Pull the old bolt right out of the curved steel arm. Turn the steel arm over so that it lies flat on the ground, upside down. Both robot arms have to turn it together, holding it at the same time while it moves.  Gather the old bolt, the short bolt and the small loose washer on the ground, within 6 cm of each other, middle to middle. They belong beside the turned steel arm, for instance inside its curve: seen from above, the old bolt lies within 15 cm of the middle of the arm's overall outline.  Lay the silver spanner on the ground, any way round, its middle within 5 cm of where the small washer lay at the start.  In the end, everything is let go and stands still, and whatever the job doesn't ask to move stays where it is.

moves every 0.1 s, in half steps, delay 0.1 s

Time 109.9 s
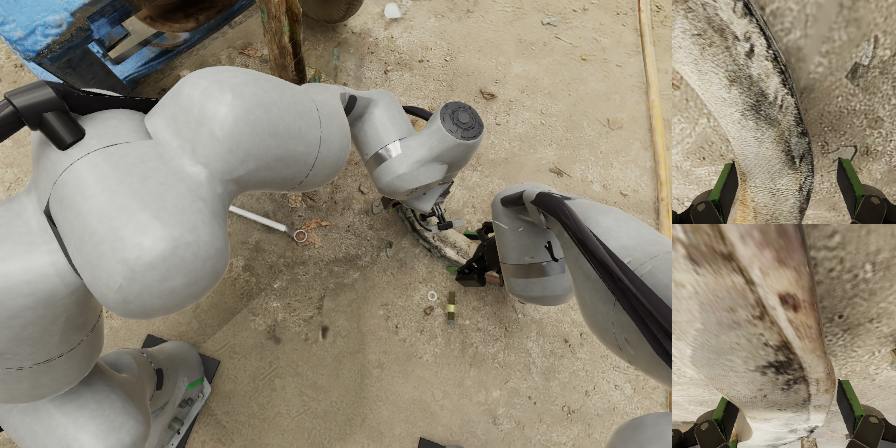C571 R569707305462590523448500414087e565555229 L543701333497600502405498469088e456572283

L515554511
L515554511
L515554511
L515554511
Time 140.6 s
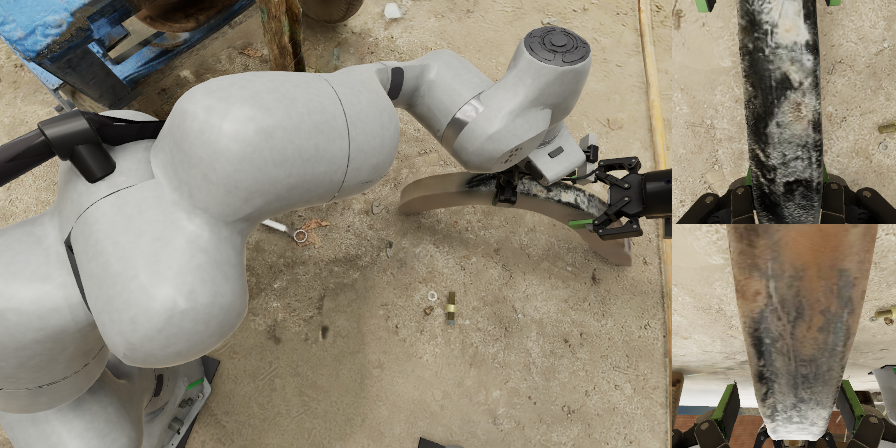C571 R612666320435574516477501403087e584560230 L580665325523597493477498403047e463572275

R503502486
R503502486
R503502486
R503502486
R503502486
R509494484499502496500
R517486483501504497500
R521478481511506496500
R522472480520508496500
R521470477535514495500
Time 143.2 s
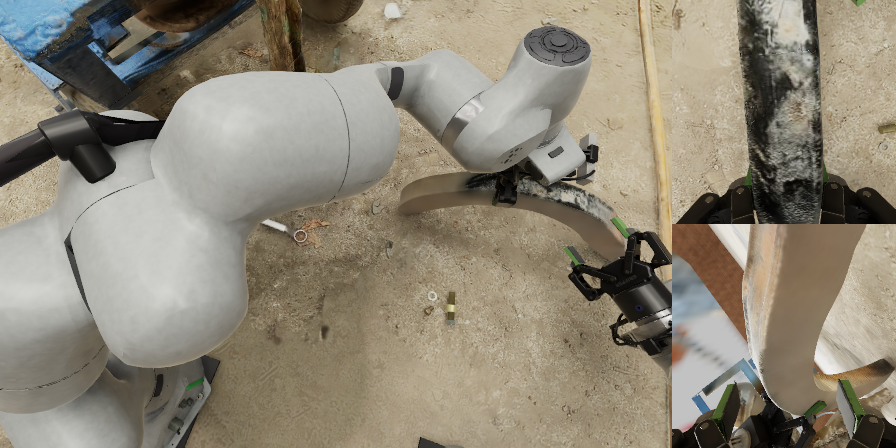C571 R618665306471515595453584473087e584552213 L580665325523597493477498403047e463572275

R510522503546522492500
R510518505538518493500
R511516511535516495500
R510510513535516495500
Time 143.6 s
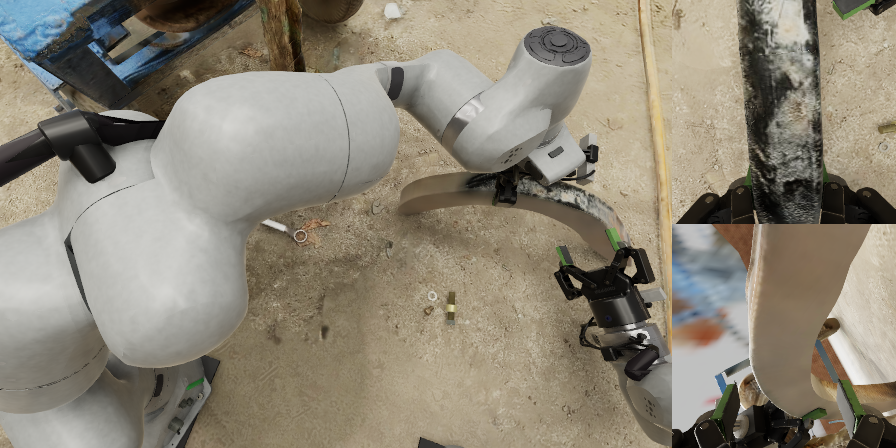C571 R618668306479496598454589494087e592559221 L580665325523597493477498403047e463572275

R511504517528514495500
R512504519522512496500
R516500518514508497500
R514496514510506498500
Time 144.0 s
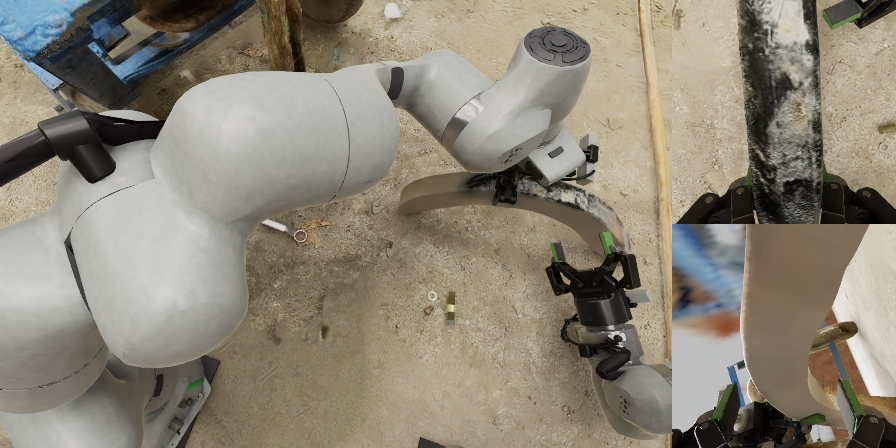C571 R617670307484486598456590505087e597564226 L580665325523597493477498403047e463572275

R515492511508504499500
R516492507506504500500
R514494507506504500500
R513494506506504500500
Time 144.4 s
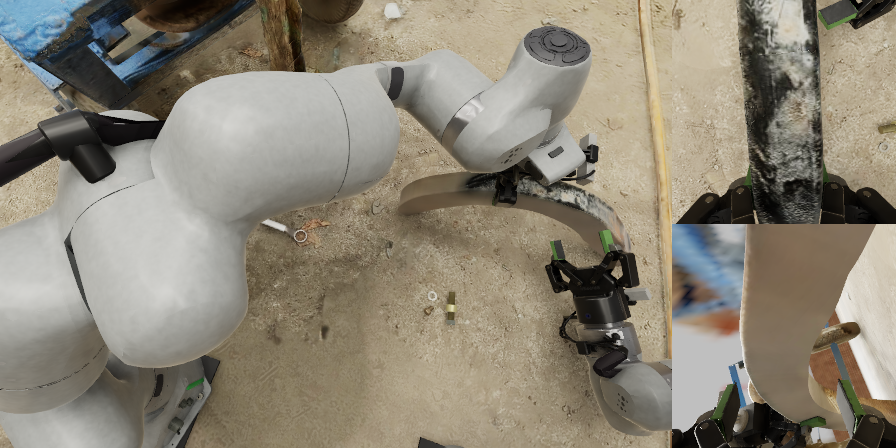C571 R617669308484485598456590506087e598565227 L580665325523597493477498403047e463572275

R511494506506504500500
R511496506506504500500
R511496506506504500500
R511496506506504500500
R511496506504504500500
R511496506504504500500
R511498506
R510498505
R509498505
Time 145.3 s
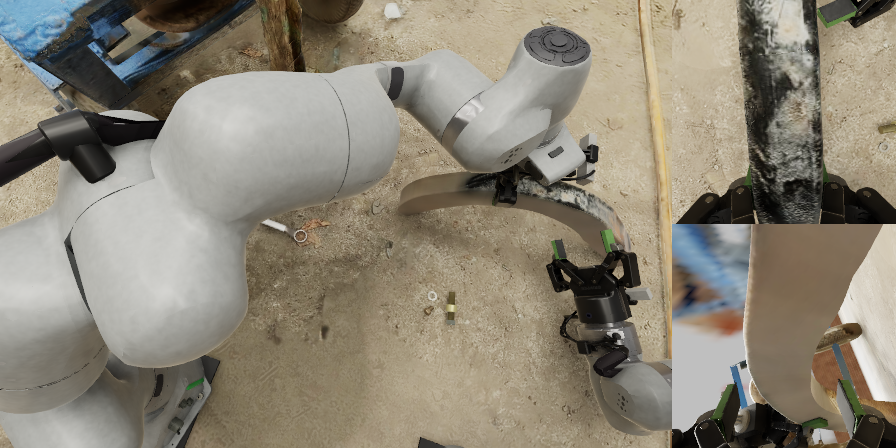C571 R618669308485485598456590507087e598565227 L580665325523597493477498403047e463572275

R509498505
R509498505
R509498505
R509498505
R506500504
R503502503
hold
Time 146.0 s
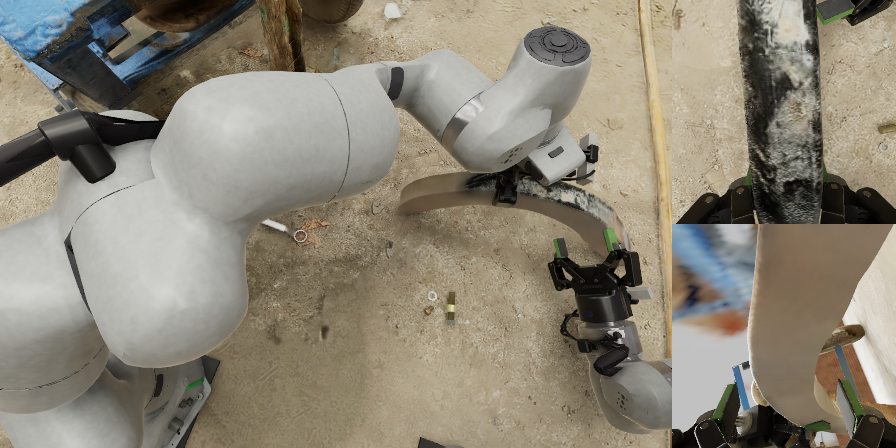C571 R619669308486484598456590509087e598565227 L580665325523597493477498403047e463572275

hold
hold
hold
hold
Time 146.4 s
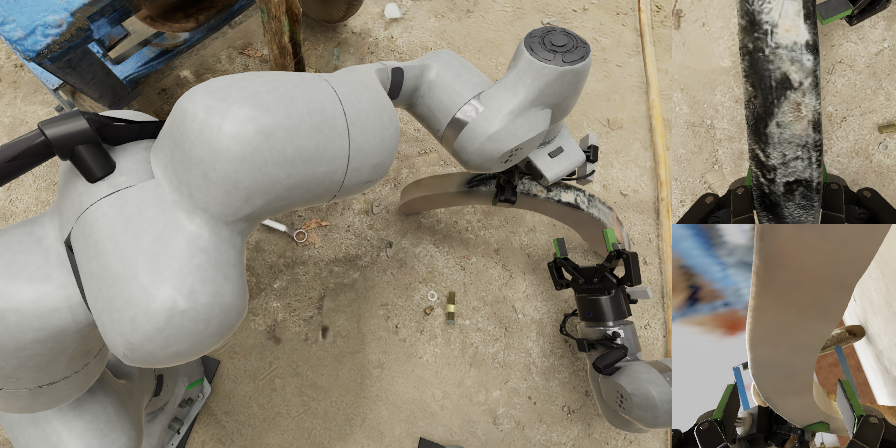C571 R619669309486483598456590509087e598565227 L580665325523597493477498403047e463572275

hold
R498502505
R494506511
R493504520
R491504527
R492500535
R492500540
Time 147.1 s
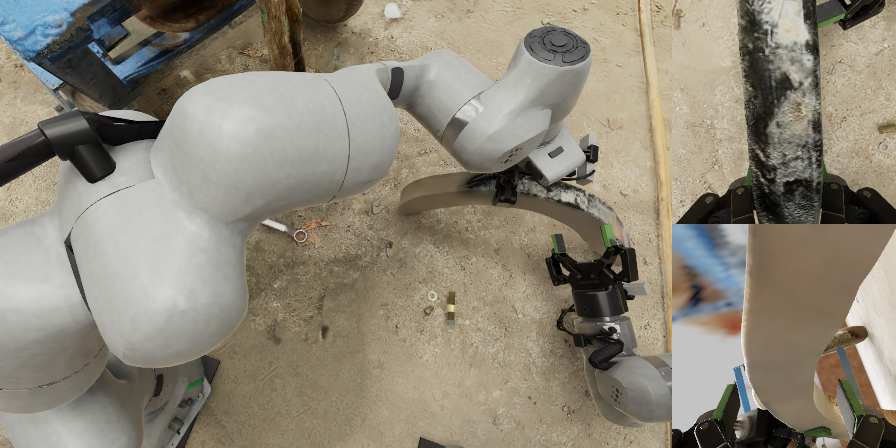C571 R618668312487481597456589511087e598566228 L580665325523597493477498403047e463572275

R492500544
R489500549
R489502547
R488502546
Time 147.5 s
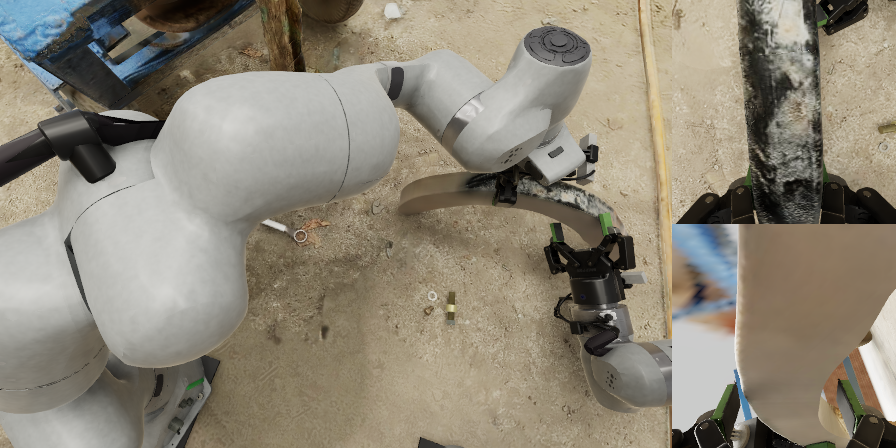C571 R618667318487481597457590512087e597566229 L580665325523597493477498403047e463572275

R492504533494498500500
R494504522494498502500
R497506514494498502500
R497506510494498502500
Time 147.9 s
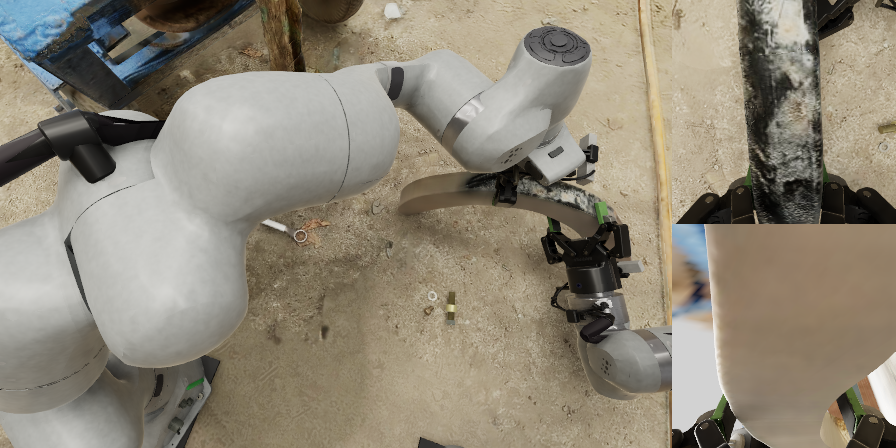C571 R617666321486481597458590512087e596566230 L580665325523597493477498403047e463572275

R497508510494498502460
R497508508494498502460
R497508508493498503460
R497508508493498503460
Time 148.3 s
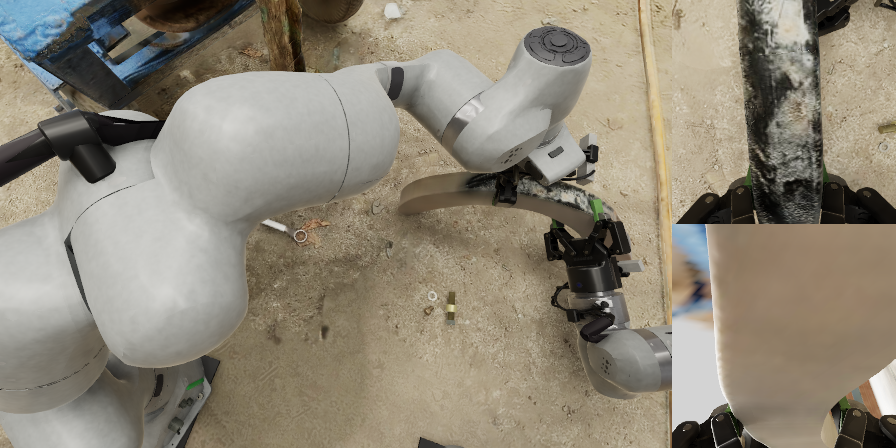C571 R617666321487480597458590513065e596566230 L580665325523597493477499403047e463572275

R493510505491496504460
R495510504491496504460
R493510505491496504460
R493510505491496504490
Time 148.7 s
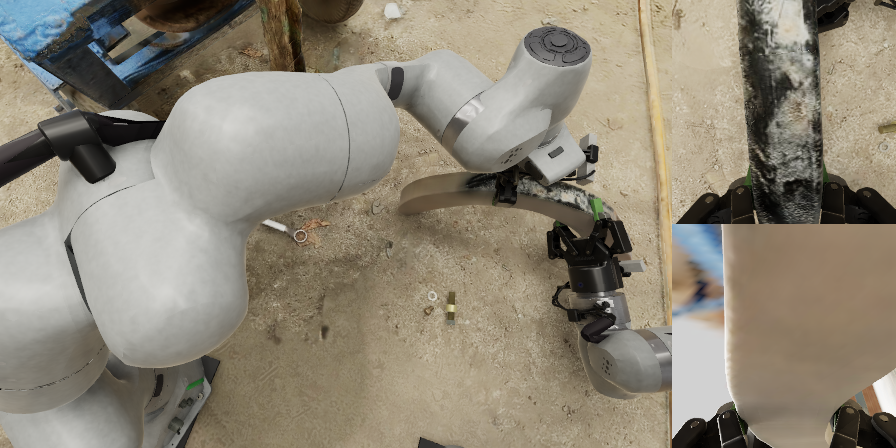C571 R617666321487480597458590513065e597566230 L580665325523597493477499403047e463572275

R493510505491496504490
R493510505491496504490
R493510505491496504490
R494510500491496504490 L497498499500500500540
R495512498491496504490 L497498499500500500540
R495512498491496504490 L496486500502500499540
R495512498491496504490 L496476500506498498533
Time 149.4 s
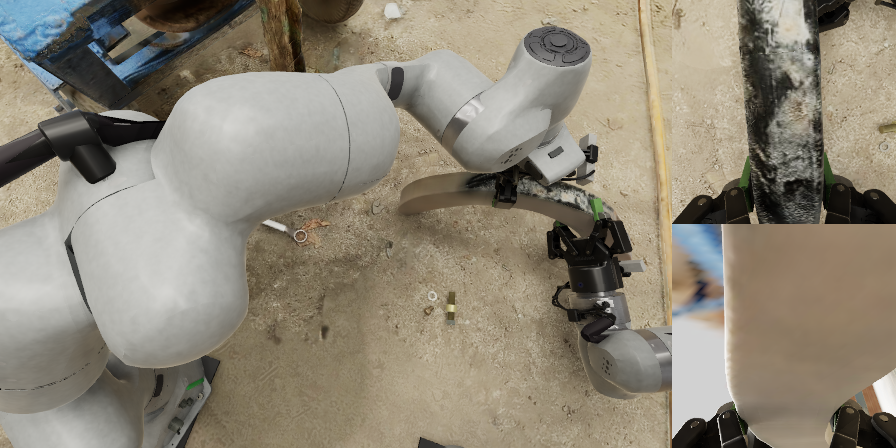C571 R617666321487480597458590513065e597566230 L580666326523597493477499403067e463572275

R495512498491496504490 L494462496515496494520
R495512498491496504490 L493452494523494493508
R495512498491496504490 L486446486537492490500
R495512498491496504490 L479444478545490489500
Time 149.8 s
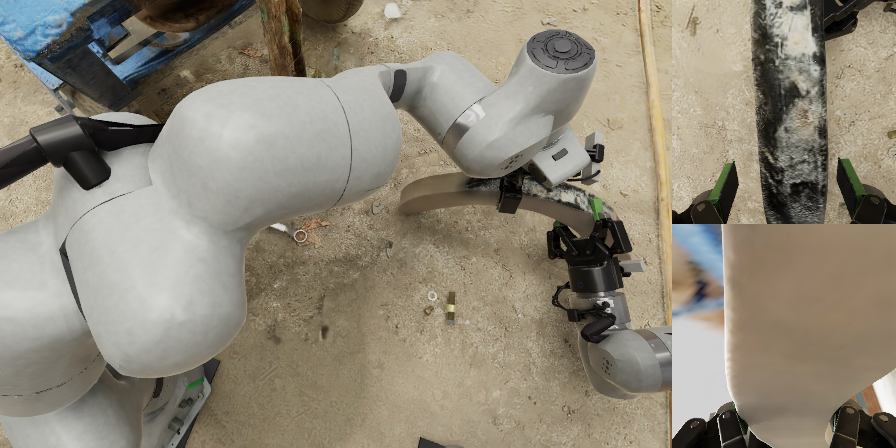C571 R617666321487480597458590513065e597566230 L583661327528596506480512403088e462568270

R495512498491496504490 L472448468551488488500
R495512498491496504490 L467450461551488488500
R495512498491496504490 L469460461552490486500
R495512498491496504490 L474468461550492485500
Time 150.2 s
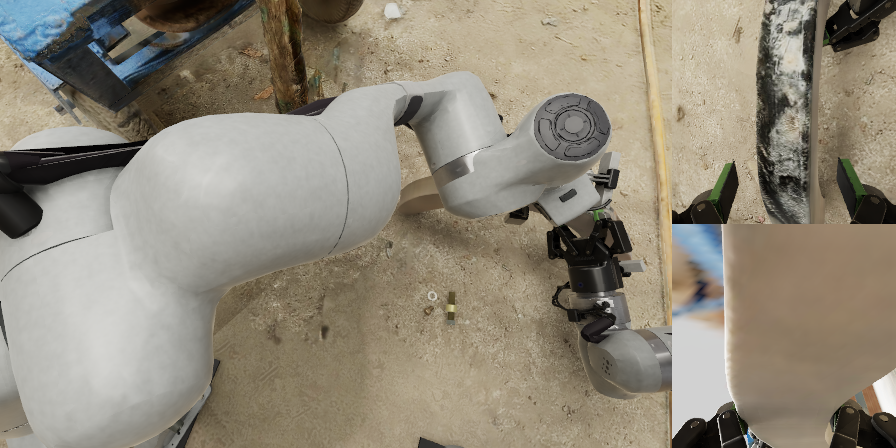C571 R617666321487480597458590513065e597566230 L583656324532589532486538408088e460563262

R495512498491496504490 L476478462550492485500
R495512498491496504490 L480482461549494483500
R495512498491496504490 L485486463547494483500
R495512498491496504490 L490490463547496483500
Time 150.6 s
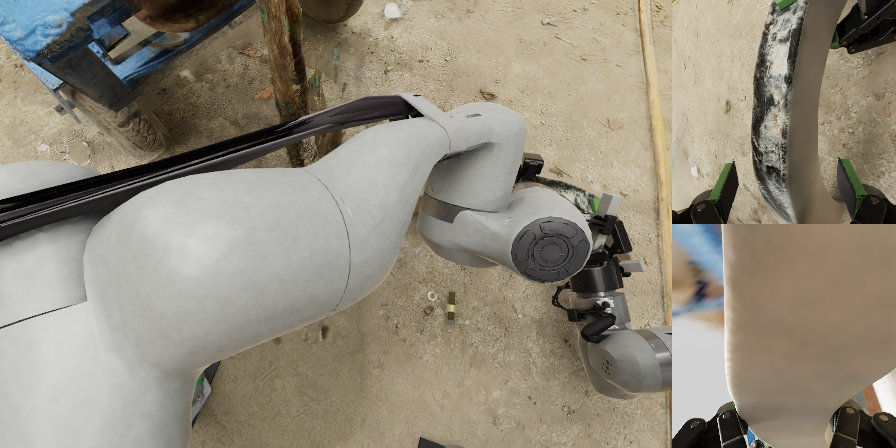C571 R617666321487480597458590513065e597566230 L583655319537573557492564423088e460560253

R495512498491496504490 L492494469548496485500
R495512498491496504490 L493498477551494486500
R495512498491496504490 L498502484552494486500
R495512498491496504490 L504508488552494486500
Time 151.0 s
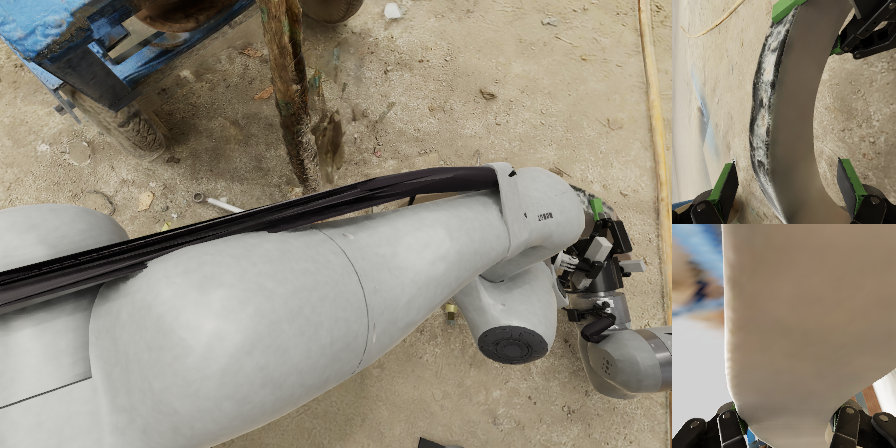C571 R617666321487480597458590513065e597566230 L583655315541553574499582443088e462560245

R495512498491496504490 L509512490553496488500
R495512498491496504490 L510514492555496487500
R495512498491496504490 L512514497553498488500
R495512498491496504490 L511512500547498488500
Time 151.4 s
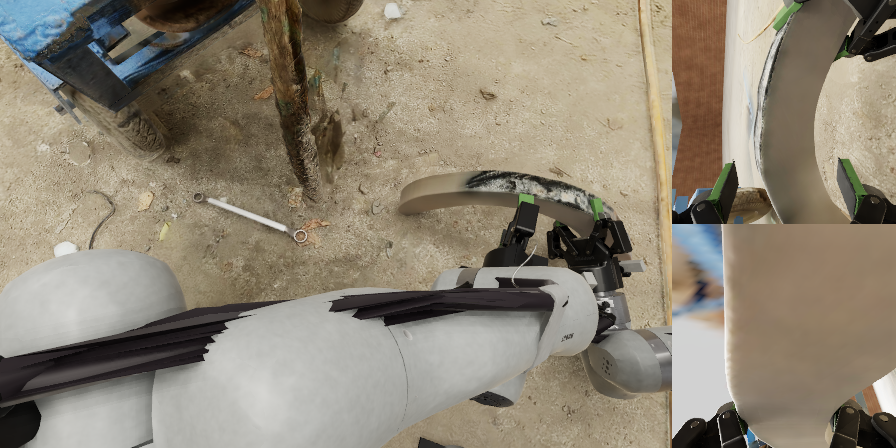C571 R617666321487480597458590513065e597566230 L584658312542528586505594468088e468565239

R495512498491496504490 L512508502541500488500
R495512498491496504490 L514504507537500490500
R495512498491496504490 L519500510537500490500
R495512498491496504490 L520496513529500491500
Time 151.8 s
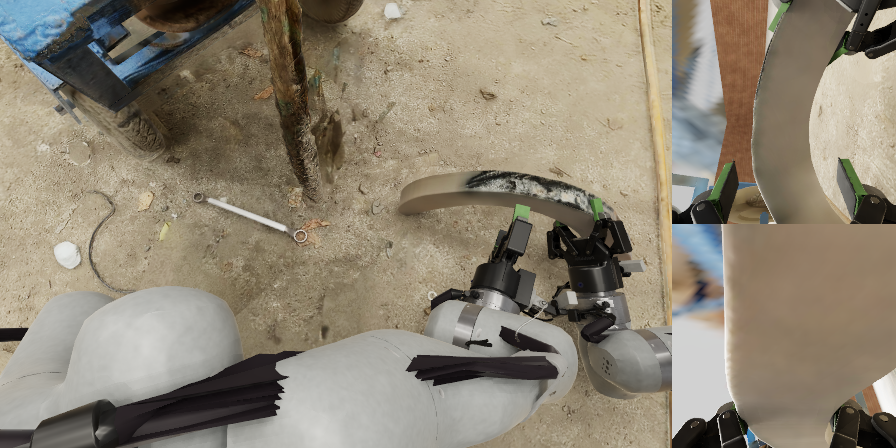C571 R617666321487480597458590513065e597566230 L584661312542509590508599486088e474571234

R495512498491496504490 L520496513523502493500
R495512498491496504490 L517494510515502494500
R495512498491496504490 L514490507509502494500
R495512498491496504490 L510488505507502495500
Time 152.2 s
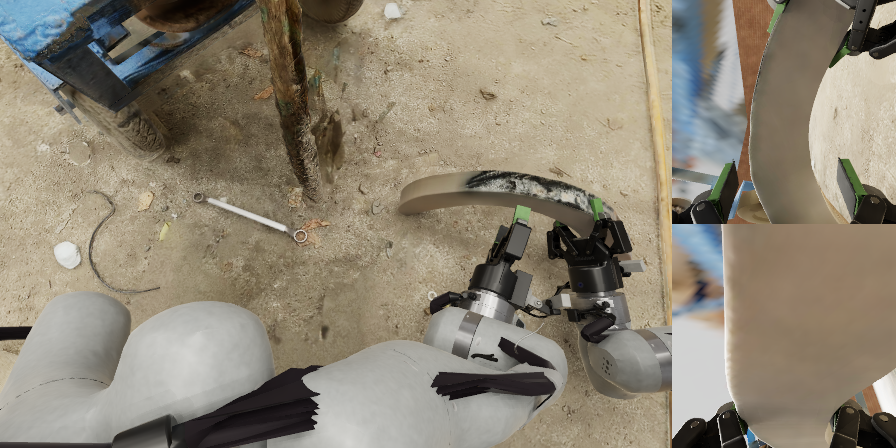C571 R617666321487480597458590513065e597566230 L586662314542501591509599494088e478575233

R495512498491496504490 L509486501504502494500
R495512498491496504490 L507488502504502494500
R495512498491496504490 L507490502505502496500
R495512498491496504490 L506490500505502496500
R495512498491496504490 L506490500
R495512498491496504490 L504492500
R495512498491496504490 L504492500
R495512498491496504490 L504492500
R495512498491496504490 L504492500
R495512498491496504490 L504492500
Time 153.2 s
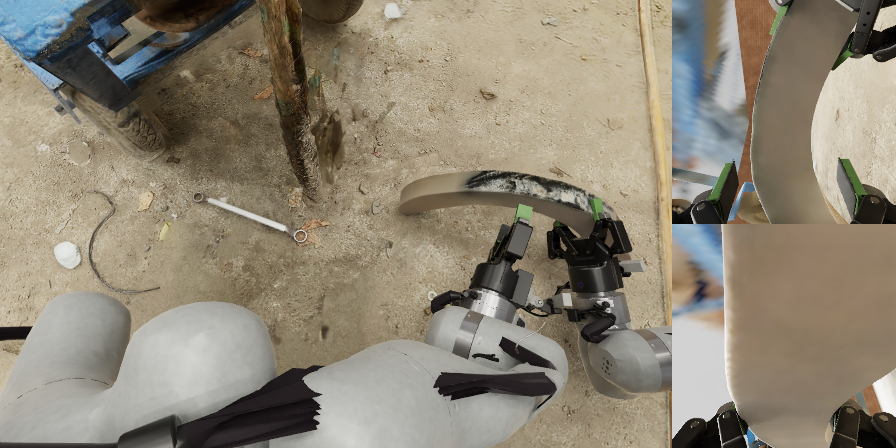C571 R617666321487480597458590513065e597566230 L586661314543500590510599495088e478575233

R495512498491496504490 L504494500
R495512498491496504490 L504498500
R495512498491496504490
R495512498491496504490
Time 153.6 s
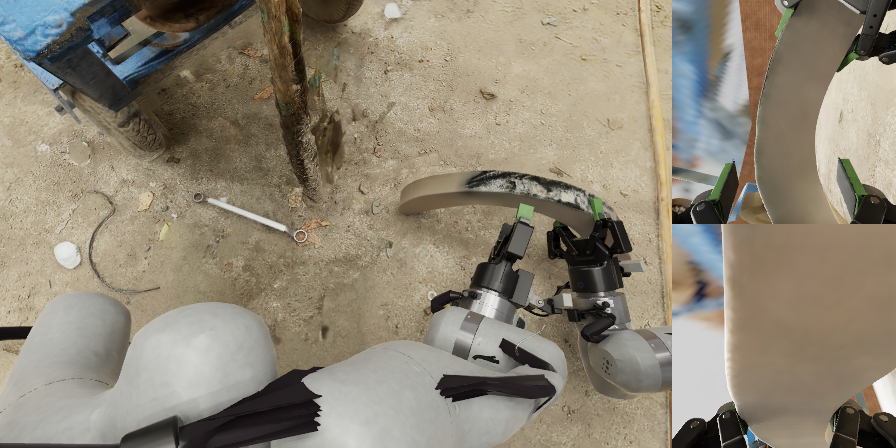C571 R617666321487480597458590513065e597566230 L586661314543499590511599496088e478576233

R495512498491496504490
R495512498491496504490
R495512498491496504490
R495512498491496504490
R495512498491496504490
R495512498491496504490
